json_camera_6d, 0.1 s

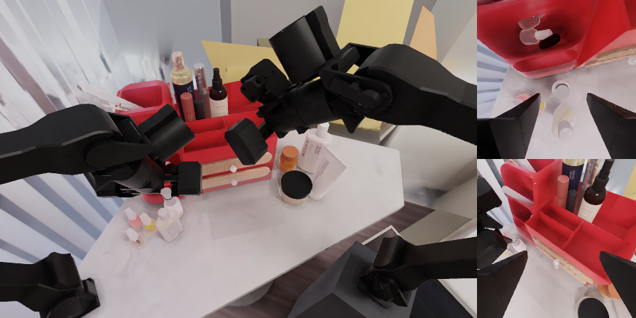R 17 -61 454, -57 8 82, 63 -60 49, 86. L -162 60 511, -1 29 96, 100 -2 1, 56. Camera 571, 0 -63 -78
{"right": {"position": [0.017, -0.061, 0.454], "rotation": [-0.536, -0.793, -0.290, 0.627, -0.603, 0.492], "gripper": 0.086}, "left": {"position": [-0.162, 0.060, 0.511], "rotation": [-0.021, -0.955, 0.294, 1.000, -0.018, 0.011], "gripper": 0.056}}

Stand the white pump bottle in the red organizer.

{"right": {"position": [0.017, -0.061, 0.454], "rotation": [-0.535, -0.793, -0.290, 0.628, -0.603, 0.492], "gripper": 0.086}, "left": {"position": [-0.162, 0.073, 0.533], "rotation": [-0.038, -0.955, 0.295, 0.999, -0.033, 0.022], "gripper": 0.044}}
